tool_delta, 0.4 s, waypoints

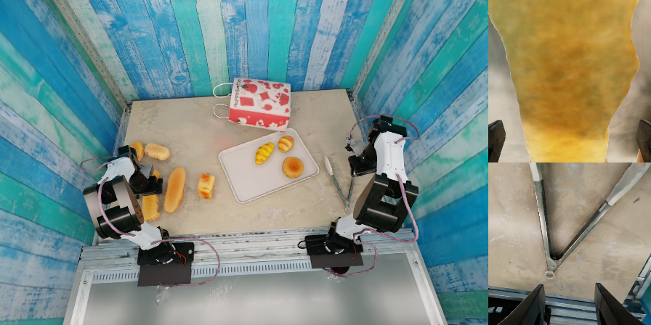R 394 844 430, 0 100 -1, 96 1 27, 34. L -392 942 394, 1 100 -2, 99 -1 14, 90. Camera 980, -2 87 49, 100 2 0

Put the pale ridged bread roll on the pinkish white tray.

R500499500500499499501 L537505428500501477501
